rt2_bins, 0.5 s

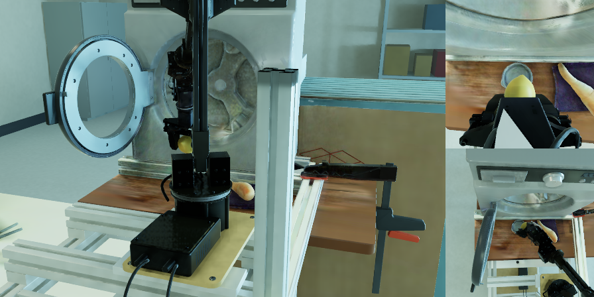R 234 129 114, 28 12 -95, 5 -99 -11, 37. Camera -623 -256 392, 90 32 -29, 33 -94 0

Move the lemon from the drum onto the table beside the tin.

0 103 130 94 122 137 159 255
